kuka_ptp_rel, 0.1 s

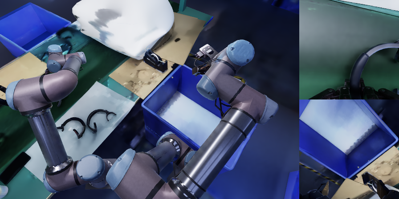R joints 46 -127 109 -94 -71 -41, 373 -305 433, 49 0 -87, -1 100 -1, 87. L joints 104 -47 74 -106 -78 -43, 619 602 28, -23 17 -96, -80 52 29, 20. Camera -146 -21 1048, 52 -2 -85, -3 -100 0

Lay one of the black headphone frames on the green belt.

L: PTP_REL {A1 0.72, A2 -0.51, A3 1.21, A4 -2.47, A5 -2.19, A6 0.83}
L: GRIP(0.1)
